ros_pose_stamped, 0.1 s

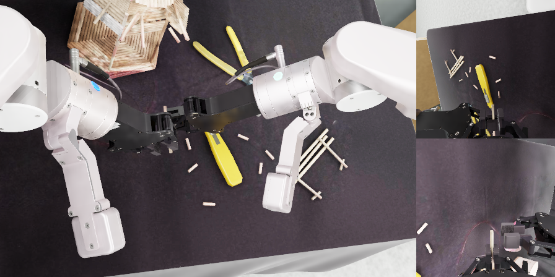R 413 -9 95, 0 70 -71, 0 71 70, 3. L 381 11 115, 0 -71 -71, 0 71 -71, 18. Camera 159 184 709, 34 -35 -87, -13 -94 32
right_pose: {position: {x: 0.4130, y: -0.0088, z: 0.0954}, orientation: {x: -0.001, y: 0.925, z: 0.380, w: 0.001}}
right_gripper: {position: 0.0033}
left_pose: {position: {x: 0.3808, y: 0.0114, z: 0.1147}, orientation: {x: -0.001, y: 0.924, z: -0.383, w: 0.001}}
left_gripper: {position: 0.0184}

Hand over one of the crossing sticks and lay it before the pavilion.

right_pose: {position: {x: 0.4132, y: -0.0086, z: 0.0951}, orientation: {x: -0.001, y: 0.925, z: 0.380, w: 0.001}}
right_gripper: {position: 0.0000}
left_pose: {position: {x: 0.3800, y: 0.0115, z: 0.1131}, orientation: {x: -0.002, y: 0.924, z: -0.384, w: -0.001}}
